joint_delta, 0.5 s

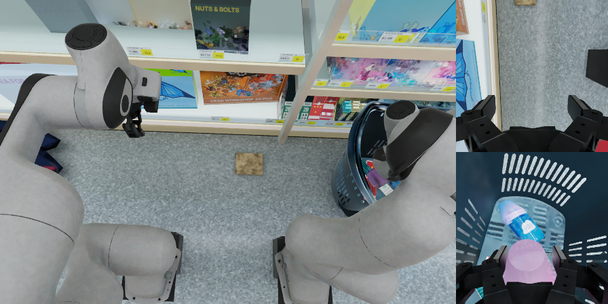R joints -31 13 -11 -142 -70 152 58, 326 -611 145, -16 -51 -84, -97 -10 24, 52. L joints 0 -41 1 -152 -1 113 45, 341 247 390, 3 -2 -100, -100 0 -3, 85. Camera -14 5 1114, 34 1 -94, 4 -100 1

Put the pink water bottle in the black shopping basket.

R488559490531487534522460
